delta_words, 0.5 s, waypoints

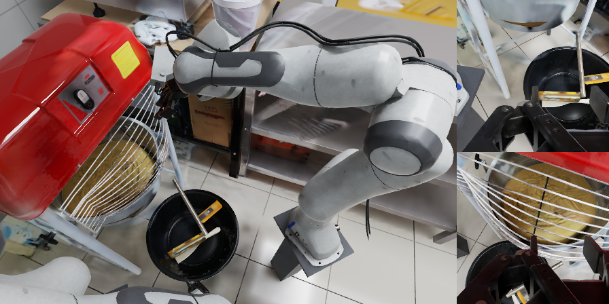R -219 608 575, -64 77 -4, -6 1 100, 52. L -145 835 101, -44 62 65, 83 0 56, 58. Camera 1598, 0 83 56, 100 0 0

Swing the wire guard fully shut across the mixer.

R left 2 down 2 away 2 ccw 1 open 1 L right 0 close 1
